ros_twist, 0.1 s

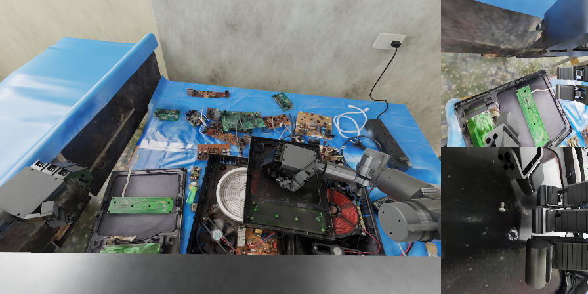R 448 -186 80, -17 33 -93, -76 -64 -9, 0, tips -62 -84 119, -59 -90 114, -31 -92 92, -6 -90 64. L 297 415 216, -4 0 -100, 98 19 -4, 78, tips -58 69 138, -74 156 130, -52 182 130, -11 105 32. Base. Camera 59 0 756, 62 1 -78, 1 -100 -1

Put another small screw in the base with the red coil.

right_twist: {linear: {x: 0.006, y: -0.003, z: -0.009}, angular: {x: -0.03, y: -0.02, z: -0.01}}
right_gripper: {position: 0.000}
right_thumb: {thumb_x: 0.000, thumb_y: 0.000, thumb_z: 0.000}
right_index: {index_x: 0.000, index_y: 0.000, index_z: 0.000}
right_middle: {middle_x: 0.000, middle_y: 0.000, middle_z: 0.000}
right_ring: {ring_x: 0.000, ring_y: 0.000, ring_z: 0.000}
left_twist: {linear: {x: 0.000, y: 0.000, z: 0.000}, angular: {x: 0.00, y: 0.00, z: 0.00}}
left_gripper: {position: 0.078}
left_thumb: {thumb_x: 0.000, thumb_y: 0.000, thumb_z: 0.000}
left_index: {index_x: 0.000, index_y: 0.000, index_z: 0.000}
left_middle: {middle_x: 0.000, middle_y: 0.000, middle_z: 0.000}
left_ring: {ring_x: 0.000, ring_y: 0.000, ring_z: 0.000}
cmd_vel: {linear: {x: 0.000, y: 0.000}, angular: {z: 0.00}}
